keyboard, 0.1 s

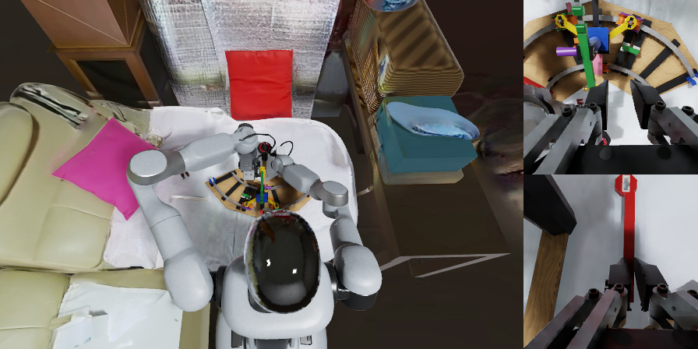R 85 1363 797, -3 86 50, 100 -2 8, 10. L -55 1095 582, 3 100 3, -100 3 2, 25. Camera 1396, 0 88 47, 100 1 0

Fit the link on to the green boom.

R> r7 s1 x10
